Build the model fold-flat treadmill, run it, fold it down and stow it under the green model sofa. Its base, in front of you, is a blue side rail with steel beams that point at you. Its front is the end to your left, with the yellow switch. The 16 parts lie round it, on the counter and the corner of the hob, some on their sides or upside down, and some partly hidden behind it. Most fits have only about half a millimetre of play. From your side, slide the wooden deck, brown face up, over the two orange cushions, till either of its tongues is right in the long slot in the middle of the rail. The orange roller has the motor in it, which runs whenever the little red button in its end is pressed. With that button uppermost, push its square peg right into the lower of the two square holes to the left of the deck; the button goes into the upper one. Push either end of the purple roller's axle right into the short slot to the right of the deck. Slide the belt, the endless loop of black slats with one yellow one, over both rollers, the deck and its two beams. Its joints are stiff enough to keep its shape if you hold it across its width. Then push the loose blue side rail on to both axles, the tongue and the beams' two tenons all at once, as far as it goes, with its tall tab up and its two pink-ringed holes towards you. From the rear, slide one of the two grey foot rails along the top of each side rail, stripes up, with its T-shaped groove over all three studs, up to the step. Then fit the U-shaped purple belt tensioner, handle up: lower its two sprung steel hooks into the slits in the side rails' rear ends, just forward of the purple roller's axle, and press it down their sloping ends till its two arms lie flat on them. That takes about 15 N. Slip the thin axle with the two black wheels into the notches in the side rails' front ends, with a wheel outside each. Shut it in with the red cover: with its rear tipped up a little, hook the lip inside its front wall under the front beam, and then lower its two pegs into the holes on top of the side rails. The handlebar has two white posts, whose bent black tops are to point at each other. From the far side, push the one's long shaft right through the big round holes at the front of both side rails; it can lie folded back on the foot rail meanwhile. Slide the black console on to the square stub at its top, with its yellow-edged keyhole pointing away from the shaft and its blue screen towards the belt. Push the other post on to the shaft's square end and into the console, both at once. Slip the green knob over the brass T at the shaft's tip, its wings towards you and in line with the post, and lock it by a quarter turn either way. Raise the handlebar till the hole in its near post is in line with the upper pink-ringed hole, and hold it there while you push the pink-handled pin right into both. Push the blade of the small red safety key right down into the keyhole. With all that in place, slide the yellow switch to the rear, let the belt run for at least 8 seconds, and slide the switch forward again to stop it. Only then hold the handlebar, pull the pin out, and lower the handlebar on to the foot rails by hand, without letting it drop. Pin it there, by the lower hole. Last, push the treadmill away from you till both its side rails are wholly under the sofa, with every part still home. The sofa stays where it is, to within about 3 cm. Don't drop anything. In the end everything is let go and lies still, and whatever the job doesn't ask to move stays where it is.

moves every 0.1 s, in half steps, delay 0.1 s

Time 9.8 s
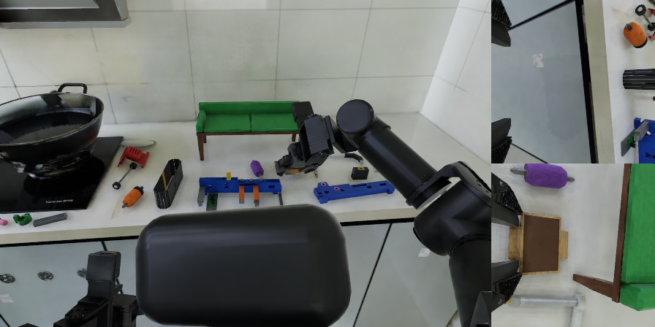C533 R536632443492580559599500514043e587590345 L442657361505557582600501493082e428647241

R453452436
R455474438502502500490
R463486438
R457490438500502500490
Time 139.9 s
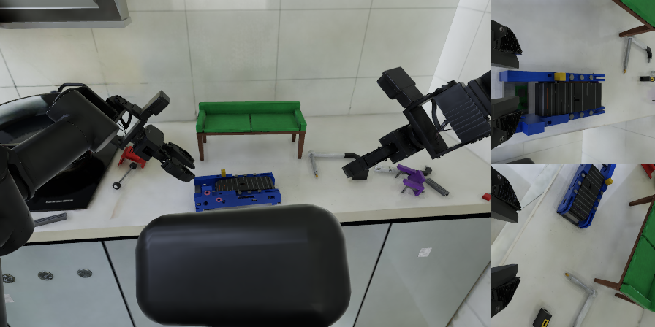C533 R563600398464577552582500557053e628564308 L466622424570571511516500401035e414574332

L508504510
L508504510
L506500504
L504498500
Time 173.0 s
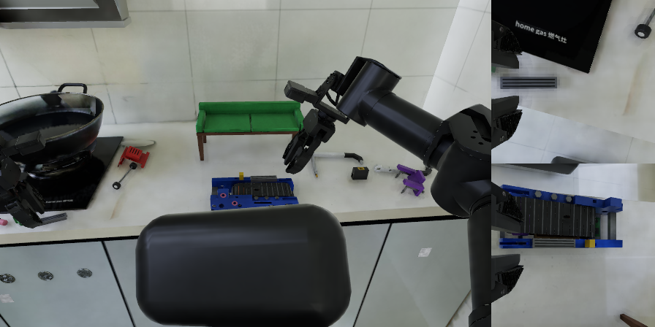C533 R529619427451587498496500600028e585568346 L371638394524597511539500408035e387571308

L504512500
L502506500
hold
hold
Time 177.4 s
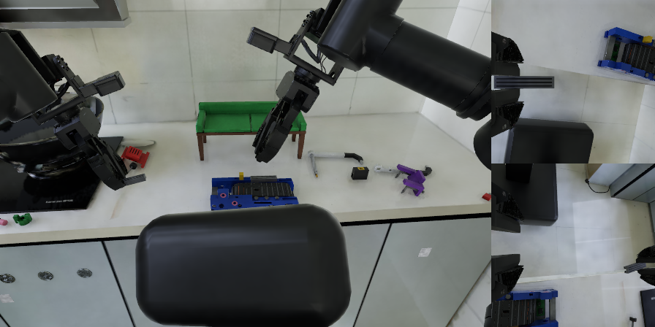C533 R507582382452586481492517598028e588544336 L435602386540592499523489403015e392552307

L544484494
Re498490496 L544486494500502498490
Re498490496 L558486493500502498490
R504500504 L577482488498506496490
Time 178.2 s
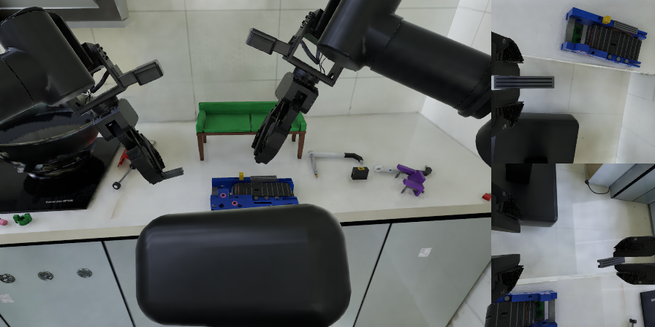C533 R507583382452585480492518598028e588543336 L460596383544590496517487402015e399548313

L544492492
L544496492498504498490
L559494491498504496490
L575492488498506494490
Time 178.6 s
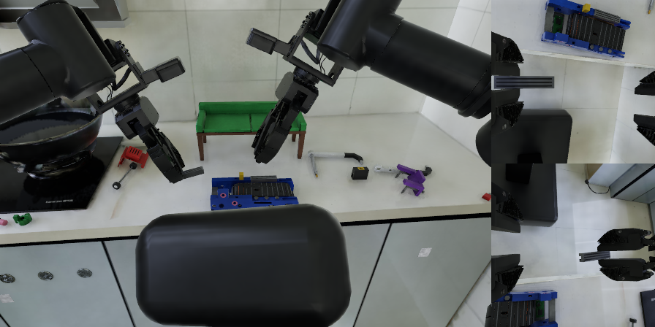C533 R507583382452586481492518598028e588543336 L471594382546588493514485402015e404546316

L544496494
L538500494498502496490
L542502496498502496490
L546502492498506496490
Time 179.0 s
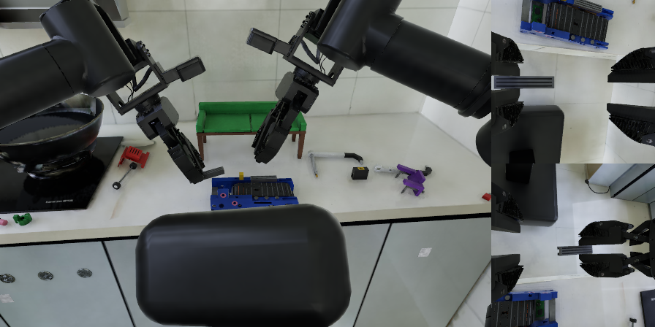C533 R507583382452586481492518598028e588543336 L481594380549587491511484402015e407546319

L536502494
L528502495
L522504497
L516506497e504514510
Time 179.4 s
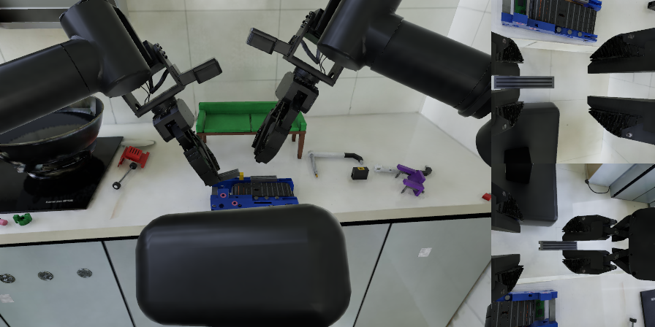C533 R507583382452586481492518598028e588543336 L486594379550586490509484402015e410547322

L512508497e502514510
L512508497500502498490
L512506497
L512506497
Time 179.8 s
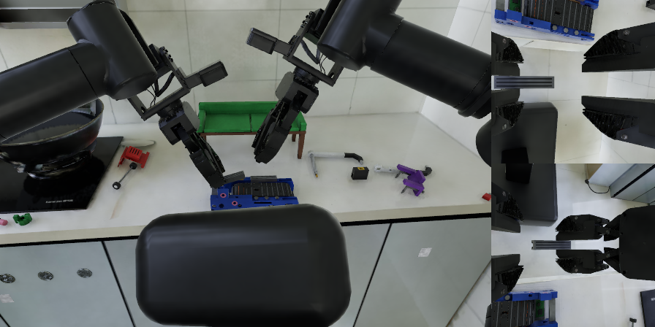C533 R507583382452586481492518598028e588543336 L489596379551586490509484402015e411548323

L514506497
L508504496
L502502496
hold
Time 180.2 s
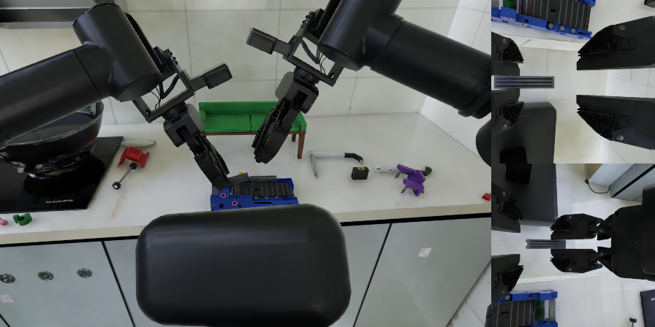C533 R507583382452586481492518598028e588543336 L491596379551586490509484402015e412549324

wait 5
R490516496
R482530491
R483532485
R487524489
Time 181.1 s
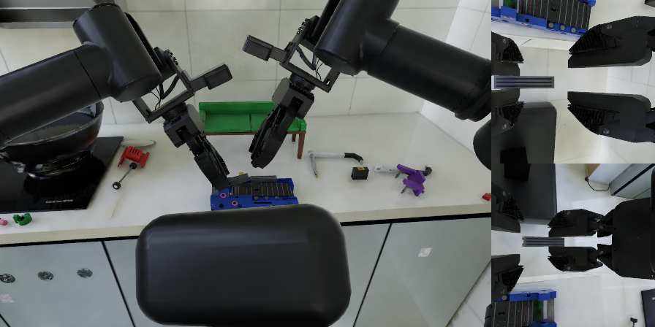C533 R504587382452586481493517598028e588544337 L491596379550586490509484402015e412549324

R488520491
R490518492
R490516492
R492512494
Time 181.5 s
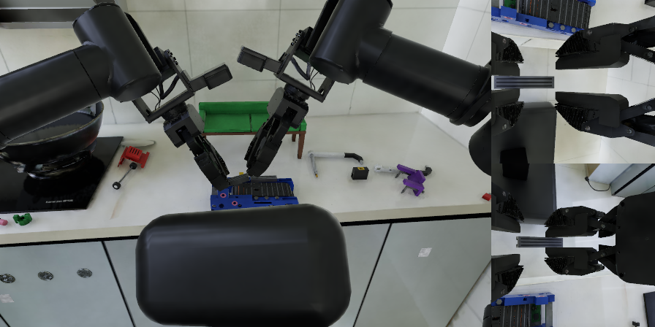C533 R503590381452586482493517598028e588546338 L491596379550586490509484402015e412549324

R492510494
R492510494
R492512494
R494510494
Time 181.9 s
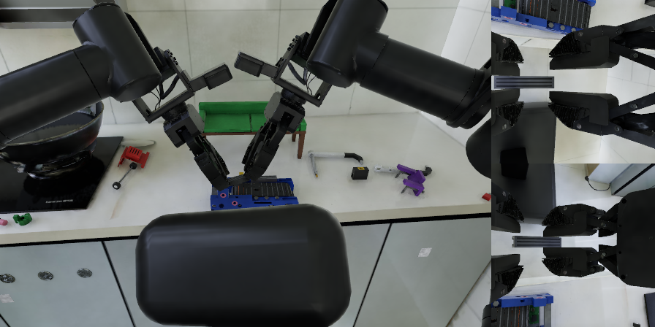C533 R501592380452586482493517598028e588547338 L491596379550586490509484402015e412549324

R496506494
R498502496
R498500496
R498500496
R498500496
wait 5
R502502498
R502502498502498500500
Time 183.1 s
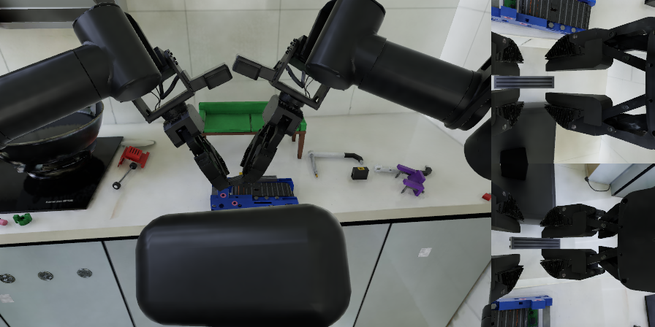C533 R501593379452586481492518598028e588548339 L491596379550586490509484402016e412549324

R502502500502498500472
R500500502502500500472
R500500502500500500481
R500500500500500500486
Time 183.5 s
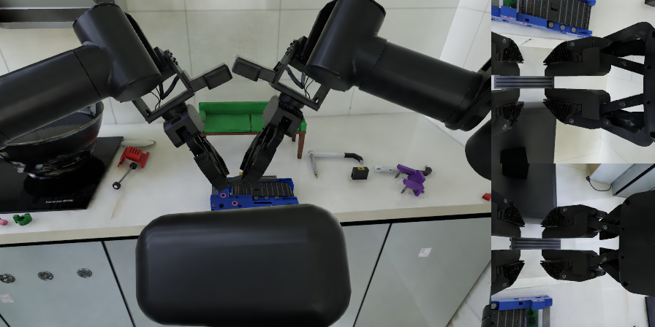C533 R501593379452586481492517598016e588548339 L491596378550586490509483402016e412549324

R500500500500500502486
R500500500500500502486
R500500500
R500498500
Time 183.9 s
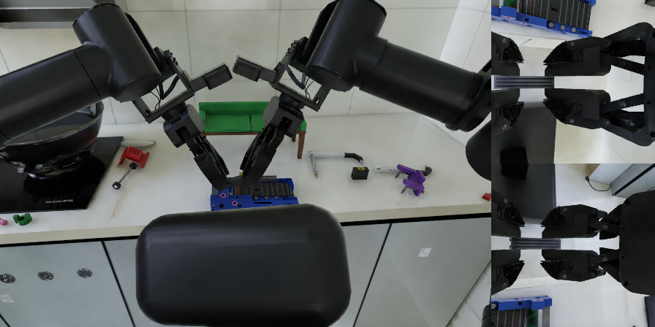C533 R501594379452586481492517598016e588548339 L491596378550586490509483402016e412549324

R500498500
hold
L500500502500500500514
L500500500500500500511
L500500500500500500509
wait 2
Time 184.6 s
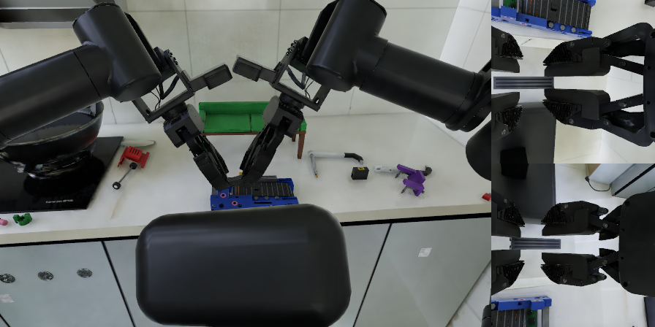C533 R501593379452585481491517598016e589548338 L491596378550586490509484402025e412549324

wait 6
R525488513502502504490 L494490502
R549474524506504508490 L488480503
R545478522506504506490 L490480506
R543502522506502506490 L488478503
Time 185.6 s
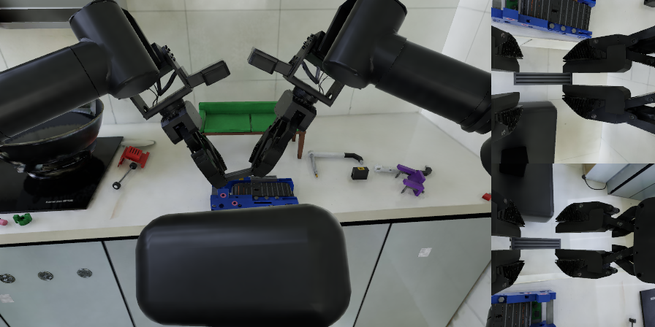C533 R508589383448584485493514599016e595549336 L490594379550586490509483402025e412548323

R553520525504502506490 L482472505
R565530531502504506490 L480466507
R559536527502502506490 L478464507
R557540527504502506490 L478464507
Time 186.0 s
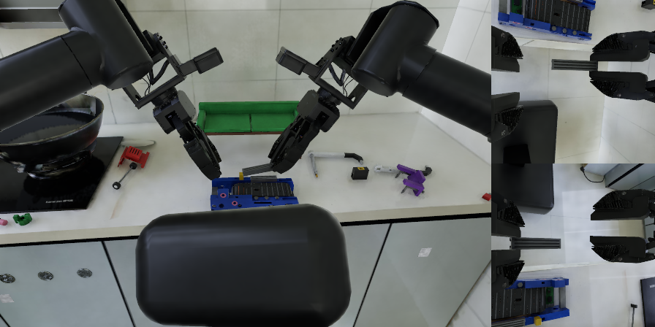C533 R519593389443581488493510599016e603554333 L486588379550586489508483402025e411545322

R555542527502502506490 L478464509
R551546526502502506490e533546490 L474468509504490500500
R551548528502502506490e531546489 L468472508506480500500
R549546526502502508490 L466470504506476498500
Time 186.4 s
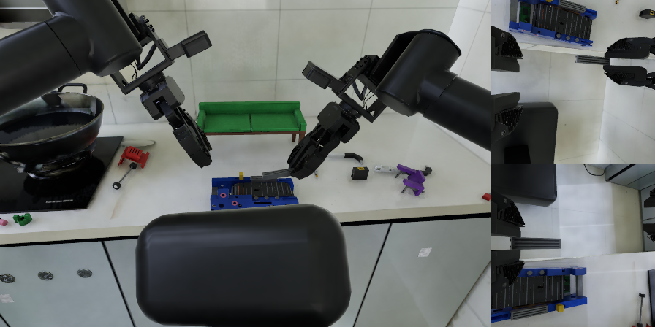C533 R530602394439579491494507600016e610561330 L480582381551586495516485402025e410543319

R547548528504502506490 L468480502506476498500
R549554528502504506490 L466490502506476498500
R545556528502504506490 L466494500506476498500
R541560528504504506490 L464500500506476498500
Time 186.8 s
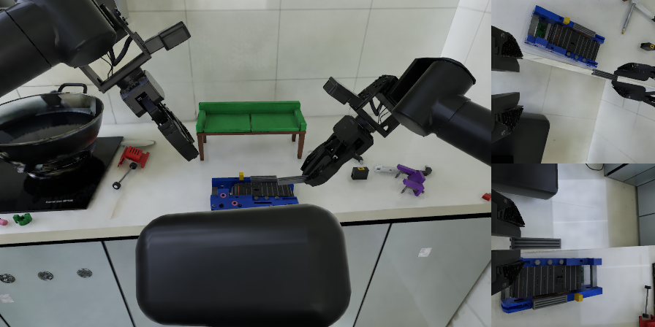C533 R539611400435576494495504600016e615568327 L473580382551586508533489406025e404543315

R537562528504504508490 L460506500506476498500
R533564526502504508490 L460510500504476498500
R515564523502504506490 L450518500506472496500
R495562518502502506490 L442524501508468496500e456526466
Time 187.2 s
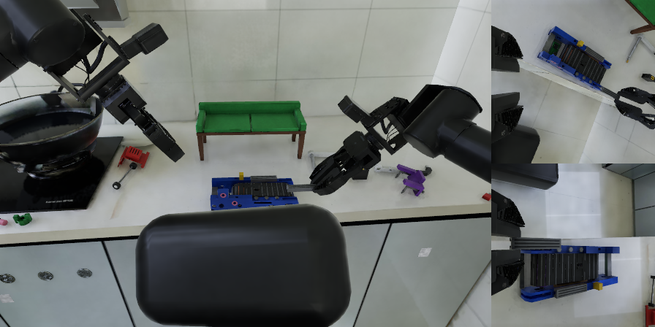C533 R544622406431572498497501600016e616574326 L464582383549584523551494414025e398546311

R492540508 L460518498502478496500e469506468
R488524501e498520504 L460518498502480498500
R482514501e496516504 L446524505508472498500
R480510499 L452524500504476498500
